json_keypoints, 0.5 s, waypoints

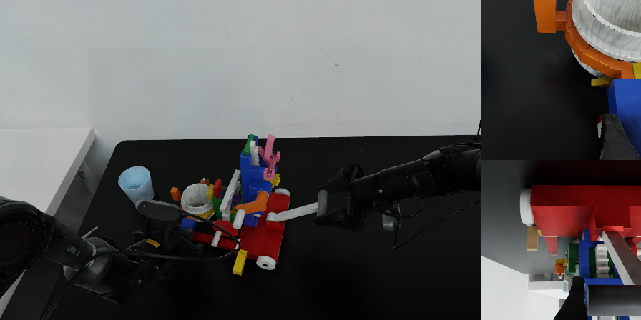R 355 -120 133, 19 74 -65, -97 26 1, 67. L 349 174 54, 70 -23 -68, -28 -96 3, 28. Camera 20 25 635, 68 3 -73, -1 -100 -4
{"right": {"points": [332.3, -208.5, 210.6, 397.7, -131.3, 132.6, 313.2, -108.8, 133.0]}, "left": {"points": [265.2, 201.5, 135.2, 342.6, 151.4, 54.7, 356.0, 197.2, 53.2]}}

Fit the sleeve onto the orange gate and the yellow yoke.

{"right": {"points": [332.3, -208.3, 210.4, 378.0, -125.9, 132.5, 332.9, -113.9, 132.7]}, "left": {"points": [277.7, 197.8, 140.5, 361.4, 160.5, 62.4, 367.3, 179.6, 62.1]}}
